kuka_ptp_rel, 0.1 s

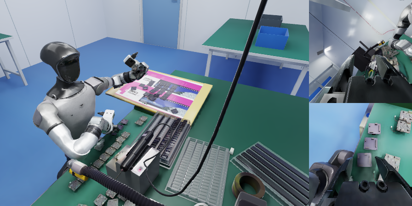R joints -70 -14 78 -24 63 56 -2, 86 118 33, -23 60 -76, 94 34 -1, 54. L joints 7 70 40 -1 -77 -31 -79, 190 211 347, 31 -92 25, -53 -38 -76, 48. Camera 641 -440 729, -39 72 -57, 88 47 0

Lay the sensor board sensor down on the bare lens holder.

R: PTP_REL {A1 -0.67, A2 0.10, A3 -1.44, A4 -0.56, A5 1.90, A6 1.30, A7 -0.89}
R: GRIP(54.1)
L: GRIP(49.4)
